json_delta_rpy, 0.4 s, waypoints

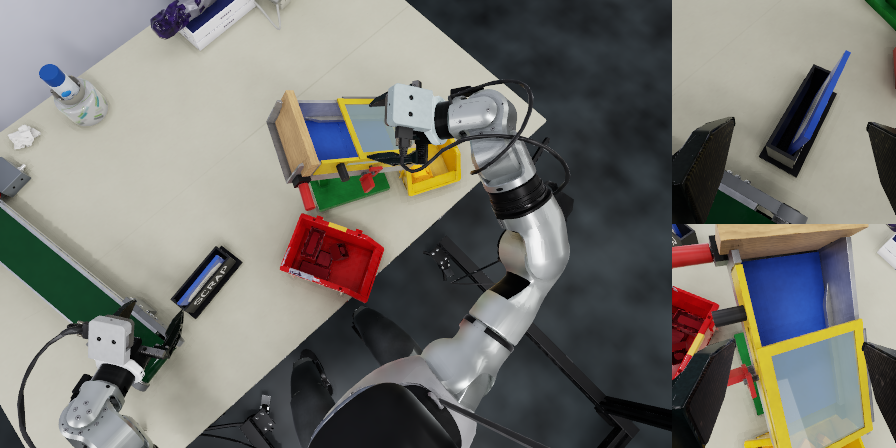R 337 -257 267, 62 53 -58, 75 -62 23, 74. L 335 169 166, 56 -64 -53, -74 -67 2, 75. Camera 136 -33 823, 21 -16 -96, -60 -80 0

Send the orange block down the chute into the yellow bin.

{"done": true}
